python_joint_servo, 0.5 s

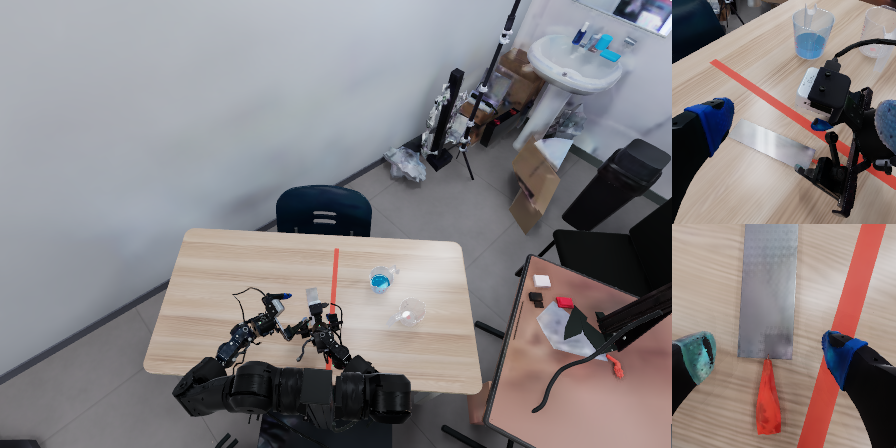R joints 15 0 -51 65 17 -32 -34, 304 53 36, 61 18 -77, 30 -95 2, 67. L joints 5 -56 26 99 -37 -26 -10, 285 111 201, 60 -75 -27, -78 -62 0, 90. Camera -118 -34 1354, 54 3 -84, 6 -100 1
right.servo_j([0.255, -0.007, -0.898, 1.142, 0.302, -0.551, -0.593])
right.gripper.move(0.067)
left.servo_j([0.088, -0.976, 0.455, 1.720, -0.645, -0.457, -0.171])
left.gripper.move(0.090)

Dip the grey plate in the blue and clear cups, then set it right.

right.servo_j([0.277, -0.082, -0.867, 1.049, 0.316, -0.582, -0.544])
right.gripper.move(0.068)
left.servo_j([0.082, -0.982, 0.464, 1.720, -0.649, -0.451, -0.176])
